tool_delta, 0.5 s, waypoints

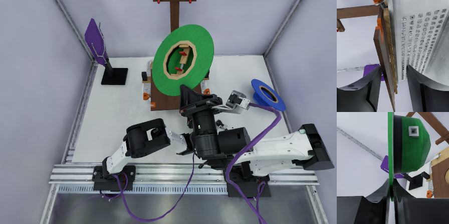R 37 402 291, -9 -20 97, 59 78 22, 4. L 85 728 404, 7 5 100, -7 100 -4, 40. Camera 842, -3 88 47, 100 4 0

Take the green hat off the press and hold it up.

R499498500502499498496 L497491499502498493501
